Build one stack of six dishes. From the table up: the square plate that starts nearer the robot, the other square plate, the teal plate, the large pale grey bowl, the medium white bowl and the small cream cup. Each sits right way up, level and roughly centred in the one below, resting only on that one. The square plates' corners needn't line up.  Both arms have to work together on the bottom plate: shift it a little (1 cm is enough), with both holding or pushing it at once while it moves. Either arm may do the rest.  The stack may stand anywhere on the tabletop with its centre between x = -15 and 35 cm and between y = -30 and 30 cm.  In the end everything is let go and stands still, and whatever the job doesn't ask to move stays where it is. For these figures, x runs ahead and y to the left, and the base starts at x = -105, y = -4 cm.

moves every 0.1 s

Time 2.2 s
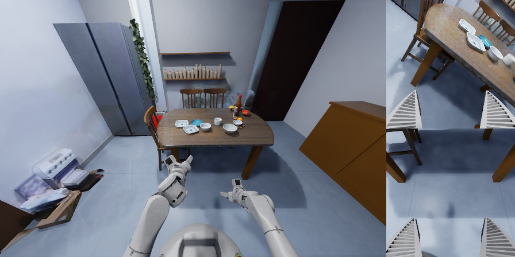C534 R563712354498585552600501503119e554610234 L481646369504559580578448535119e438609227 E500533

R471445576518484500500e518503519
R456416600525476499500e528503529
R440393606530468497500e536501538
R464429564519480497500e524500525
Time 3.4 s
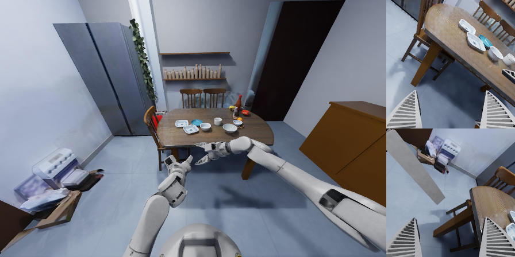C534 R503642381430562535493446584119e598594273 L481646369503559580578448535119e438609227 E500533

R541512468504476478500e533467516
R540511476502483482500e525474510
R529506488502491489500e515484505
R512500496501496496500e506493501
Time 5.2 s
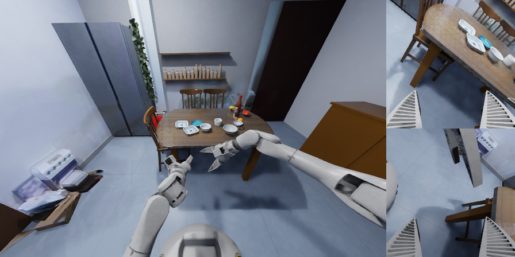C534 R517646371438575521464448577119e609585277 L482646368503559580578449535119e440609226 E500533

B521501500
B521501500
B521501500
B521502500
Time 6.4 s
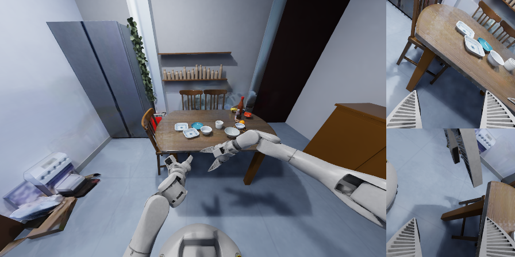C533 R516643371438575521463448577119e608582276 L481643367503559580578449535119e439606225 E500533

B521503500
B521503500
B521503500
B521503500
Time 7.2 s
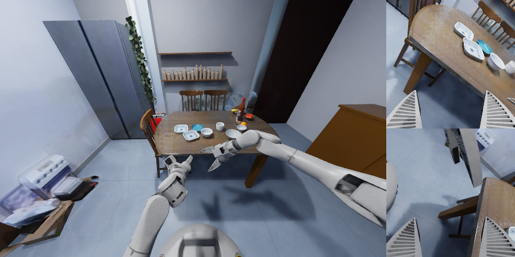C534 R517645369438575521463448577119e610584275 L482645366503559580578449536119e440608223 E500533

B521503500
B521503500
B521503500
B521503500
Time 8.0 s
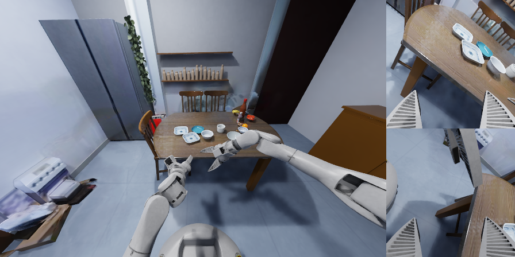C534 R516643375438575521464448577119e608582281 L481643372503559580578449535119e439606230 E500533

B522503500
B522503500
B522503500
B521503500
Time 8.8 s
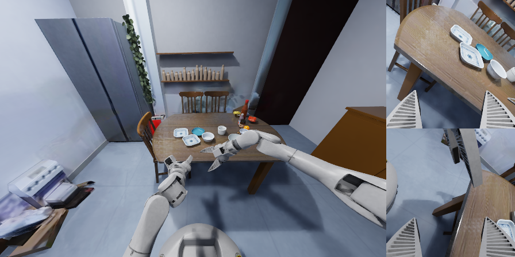C534 R515645374438575521463448577119e608583281 L481645371502559580578449536119e439608229 E500533

B521503500
B521503500
B521503500
B521503500
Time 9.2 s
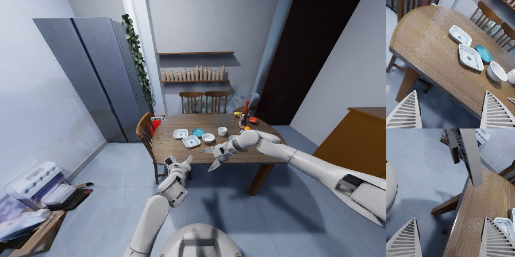C533 R517647373438575520462448577119e611586281 L482647369501559580578449537119e442610227 E500533

B521503500
B521503500
B521503500
B521503500
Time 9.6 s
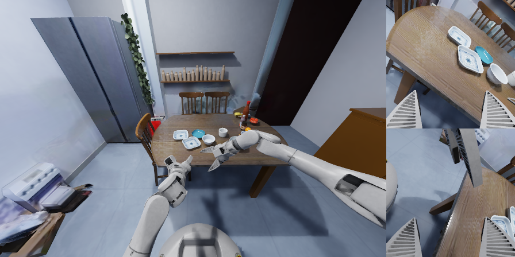C534 R515646370438575521463448577119e607585276 L480647367503559580578449535119e438610225 E500533

B521503500
B521503500
B522503500
B522503500
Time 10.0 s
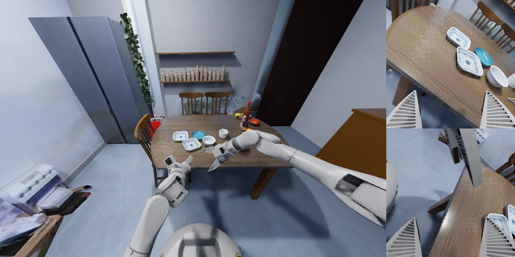C534 R512648370438575521464448577119e604587276 L477648367503559580578449535119e435611225 E500533

B522503500
B521503500
B521503500
B521503500
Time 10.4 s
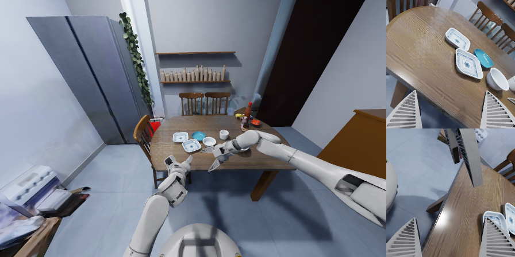C534 R518641370438575521463448577119e611580276 L483641367503559580578449535119e441604225 E500533

B521503500
B521503500
B521503500
B521503500
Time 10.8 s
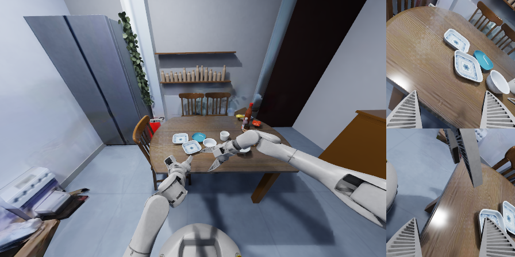C534 R515646370438575522464448578119e607585275 L480647367504559580579449534119e437610226 E500533

B521503500
B521503500
B521503500
B521503500
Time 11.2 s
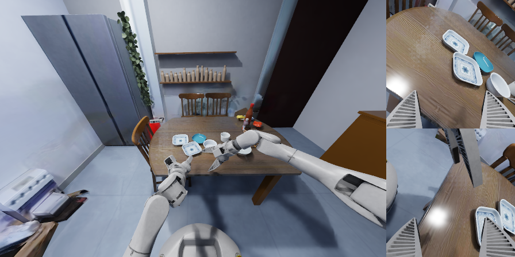C534 R516646376438575521463448577119e609584282 L482646372503559580578449535119e440609230 E500533

B521503500
B521503500
B521503500
B522503500
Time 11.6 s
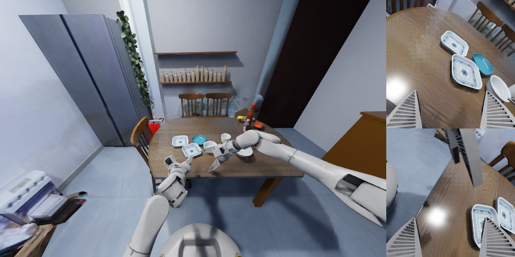C534 R514648370438575521464448577119e607587275 L480648366503559580578449535119e437611224 E500533

B522503500
B522503500
B521503500
B521503500
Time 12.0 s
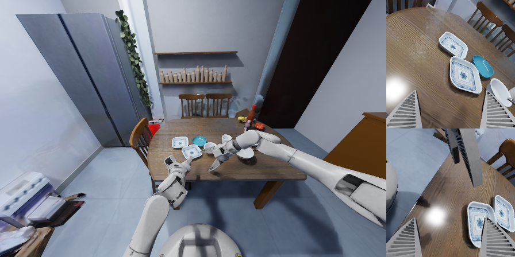C535 R517652367437575520462448576119e612590274 L483652362501559580577449537119e444615219 E500533

B521503500
B521503500
B521503500
B521503500
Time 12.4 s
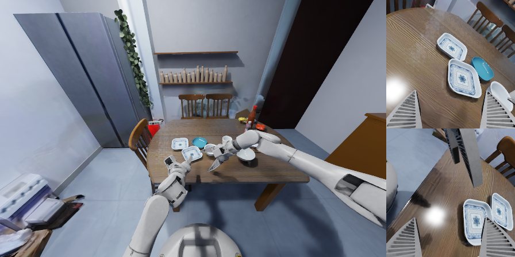C534 R517646375438575521464448577119e609584280 L482646371503559580578449535119e440609229 E500533

B521503500
B521503500
B521503500
B521503500
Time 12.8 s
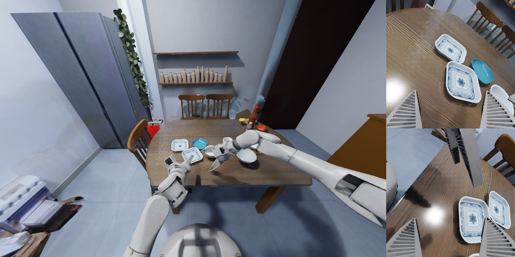C534 R517646371438575521464448577119e609585277 L483646368503559580578449535119e440609226 E500533

B521503500
B521504500
B521504500
B517503500
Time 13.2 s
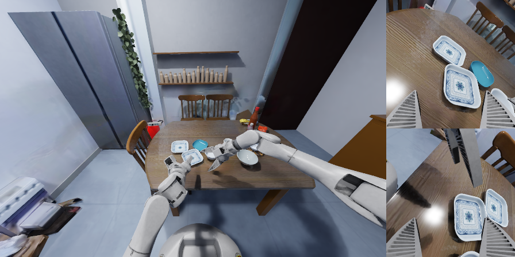C534 R517642368438575521463448577119e610581274 L482642365503559580578449536119e441605222 E500533

B512503500
B507502500
hold
hold
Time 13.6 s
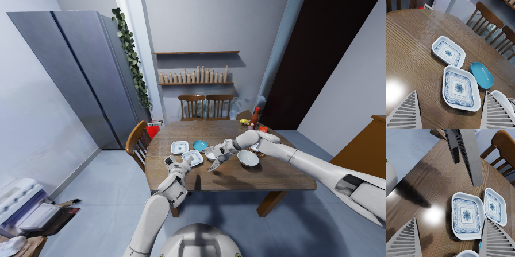C534 R515645369438575521463448577119e608584275 L481645366503559580578449535119e439608224 E500533

hold
hold
R497504502500500500460 L499504504500500500460
R494507505500500500460 L498508509500501500460
R495505505501500500460 L498505509500500500460
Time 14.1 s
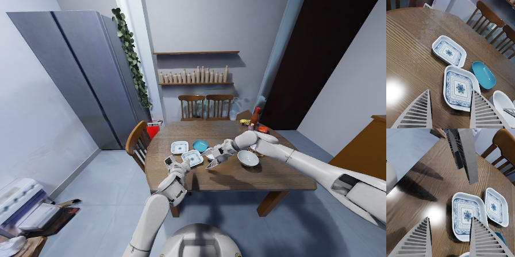C534 R514647370438576521463448577070e606584276 L480647367503560580578449535070e439608225 E500533

R495505505501501500460 L500505509500500499460e514502500
R494508506500500499460 L500507510500500499460e517502500
R496507505500501499483 L502507505499500499484
R496505506 L501507507
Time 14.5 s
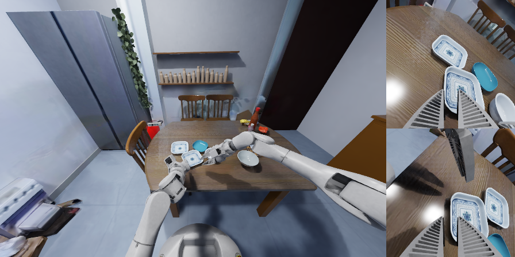C534 R511649371438576521463448577024e604585277 L480650370503560580578448536024e442609225 E500533

R495508506 L500508511
R497506505 L500505508
R496505506 L498504509e509501502
R495508507 L498507512e510501504
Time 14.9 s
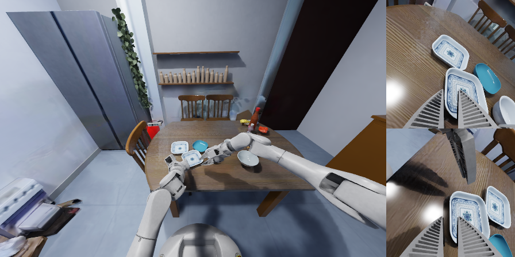C534 R510652373439576522464449578024e602587278 L479652374503560580578448536024e444609227 E500533

R495505505 L502506507
R495505505 L501505508
R494507507 L500508510
R495505505 L499505508
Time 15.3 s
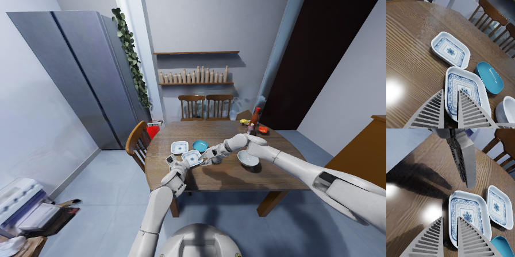C534 R508654375439576522464449578024e599588280 L479656377503560580578448536024e445609230 E500533

R495504505 L498504509
R494507506 L498506512
R496505505 L498504510501501500500
R495505505 L498504510
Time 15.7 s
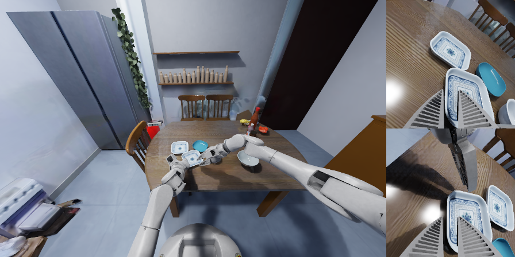C534 R506657376439576522464449578024e596588281 L479658380504560580578448535024e445610232 E500533

R494508506 L498508511e502500508
R495505505 L499505508
R496507504 L500505507
R495511503 L500508509
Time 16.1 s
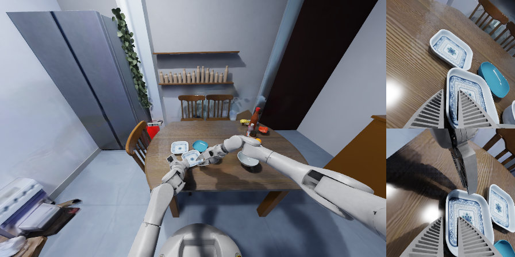C534 R504660378439576522464448578024e594589283 L478662382504560580578448534024e445610235 E500533

R495511502 L499508509
R495508503 L500505509
R494508503 L500504509
R493507503 L500504510
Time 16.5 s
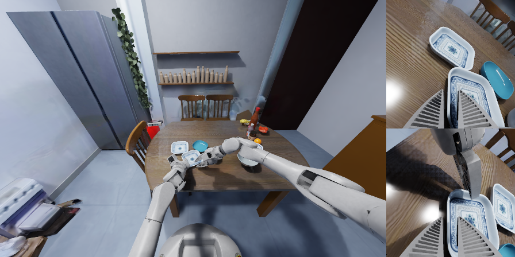C534 R502664379439576522464449578024e591590283 L478665385504560580578448534024e445610237 E500533

R493507503 L499504510
R496506502501500500490 L498503508500499500490
R498506499501500500490 L496503506500499500490
R499505498500500500482 L497501504501500500482
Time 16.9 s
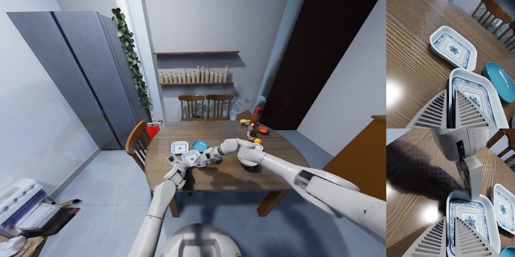C534 R500666379439576522464448577008e589590284 L478666387504560580578448535008e445610240 E500533

R500504498500500500487 L499500503501500500488
R500502499
R500502499
hold
R500501496 L499499498
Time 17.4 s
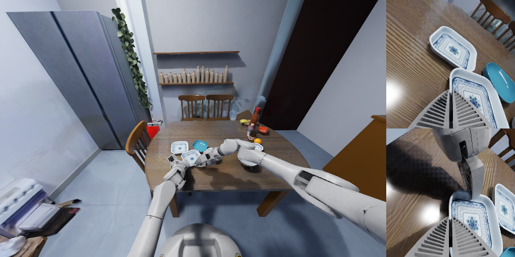C534 R500666379438576523464448577002e590591283 L478667388504559580578448535002e445610239 E500533

R501501492 L499498494
R501501490 L500498491
R502502490 L500499491
R502502491 L500500491
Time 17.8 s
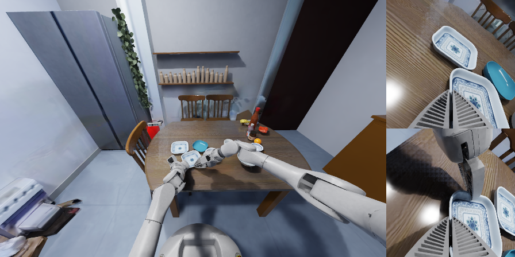C534 R500666376438575523464447577002e592591281 L477667385504560580578448535002e445610237 E500533

R502502491 L500499492
R502501491 L500499492
R501501491 L500499492
R501502491 L500499492
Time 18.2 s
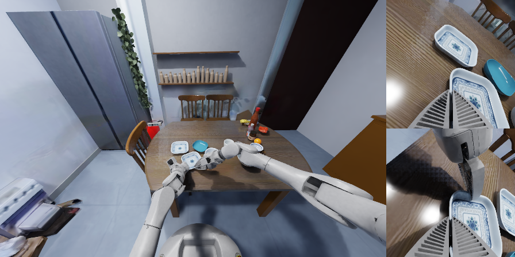C534 R500666372438575523464447577002e594592278 L478667381504560580578448535002e444610233 E500533

R501501491 L500499492
R501501493 L500499493
R501501495 L500499495
R501501498499500500514 L501498498500500500514
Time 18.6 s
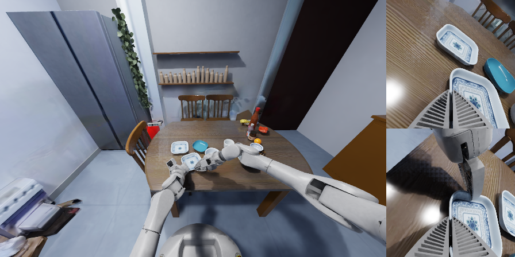C534 R500666370438575522464447577003e595592277 L478667379504560580578448535003e444609231 E500533

R501500500499500500508 L501498500500500500508
R502498500499500500510 L502497499500500500509
R502494501 L502496497
R505490501 L502494493
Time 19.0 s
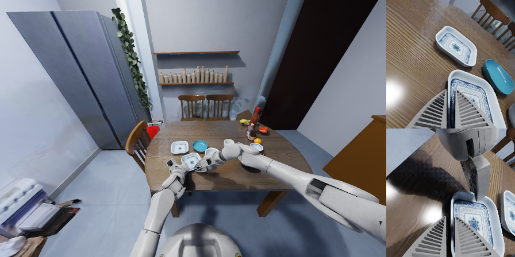C534 R500665369438576521463448577012e595592277 L477665379503559581578448535012e444609231 E500533

R509487501 L502494488
R509490500 L502495488
R509491499500501499512 L502494489499501500512
R508489499500501500512 L502492490499501500512
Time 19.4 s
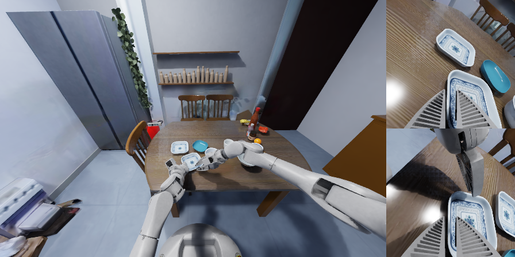C534 R502660369438575522463448577020e598590276 L477661375503559581578448535020e444609227 E500533

R508489500500501500507 L503492491499501500507
R508489499 L503492491
R508487499 L503490491
R508489500 L502491491
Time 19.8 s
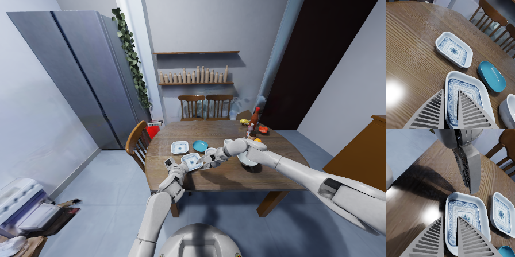C534 R505655368438575522463447576023e601589275 L477656373503559581578448535023e444609225 E500533

R506495500 L503496494
R503499501 L503501496
R502500501 L503502497
R502500501 L503502498
R502500501 L503502498
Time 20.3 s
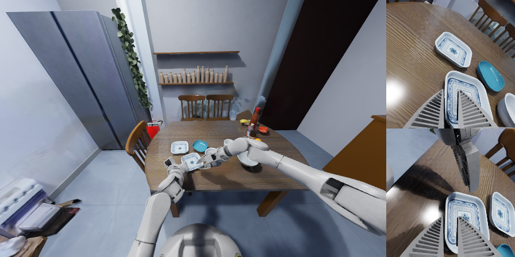C534 R505655368438576522463447577023e602588275 L478656372503559580578448535023e444609224 E500533

R502500501 L502501498
hold
hold
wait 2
R512498505499502500500e504499498
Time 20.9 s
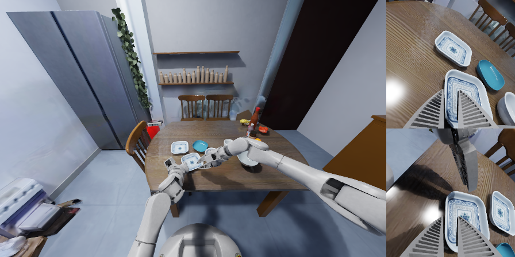C534 R506654369438576522464448577023e603588275 L478656372504560580578449535023e444609224 E500533

R543492515499507500500e513494492
R579485524499512500500e524489485
R601479523498514500500e530483480
R605474518499513499500e531480480
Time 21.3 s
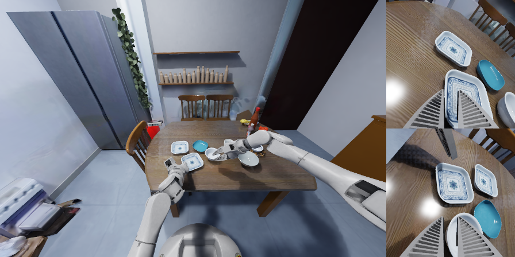C534 R538644380442575532479448583023e611583270 L478656372504560580578449535023e444609224 E500533

R590472512501510498500e527480482
R558482504501506498500e518486487
R523495498e507494493
R504501497
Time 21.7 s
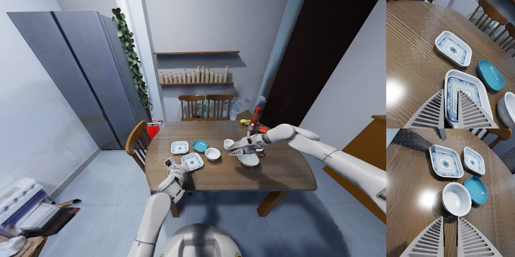C534 R558638383446576537485448584023e617578266 L478656372504560580578449535023e444609224 E500533

R499501498
hold
hold
hold
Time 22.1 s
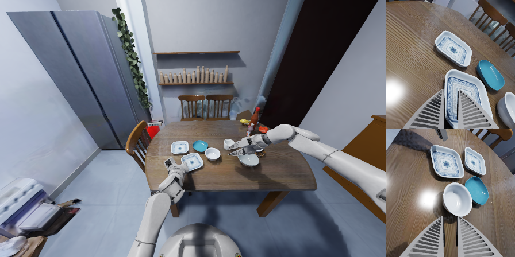C534 R558638382446576537485448584023e617578266 L478656372504560580578449535023e444609224 E500533

hold
hold
L499500504e497500504
L496500515499504500500e490501519
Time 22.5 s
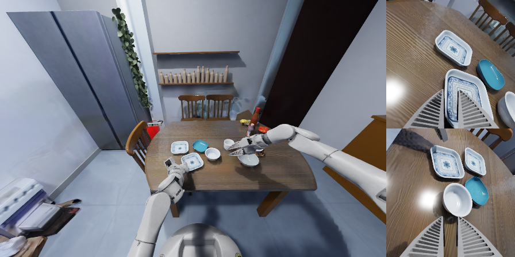C534 R558638382446576537485448584023e617578266 L478657372505560580579449534023e443609227 E500533

L491495531498508501500e480501538
L485483545498510502500e473498555
L479467554499511503500e468492566
L473450558501512503500e466485569
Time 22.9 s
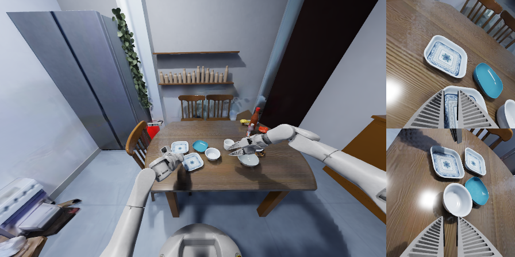C534 R558638382446576537484448584023e617578266 L472650388516564575583450525023e432607246 E500533

L470436555503512503500e467478566
L471430547504510503500e471475557
L476436536504508503500e477476545
L484455523504505502500e486483528
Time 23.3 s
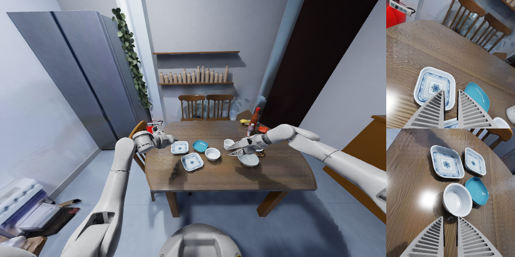C534 R558638382446576537484448584023e617578266 L462627404524562575587452511023e422599265 E500533

L492479511503502501500e494493511
L498494504
L498498502
L498499501
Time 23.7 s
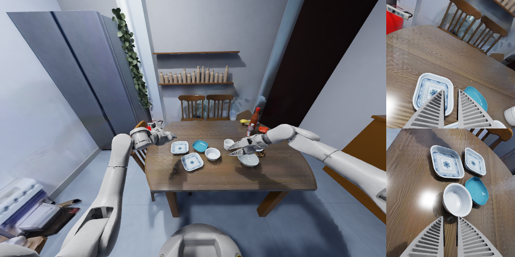C534 R558638382446576537485448584023e617578266 L462624405525561576587452509023e420598267 E500533

L498499502
L498499502
L498499501
L499499501
hold
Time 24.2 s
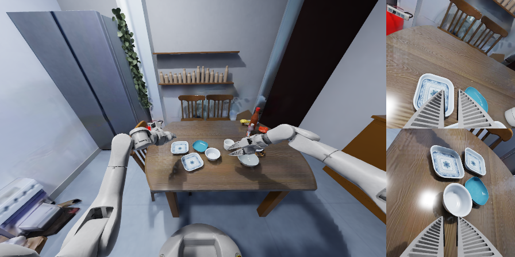C534 R558638382446576537485448584023e617578266 L461624405525560576587452509023e420597267 E500533

L500502502e501499502
L498510506499499499500e499499502
L497520510498499497500e497497503
L492529515499499497500e495496502
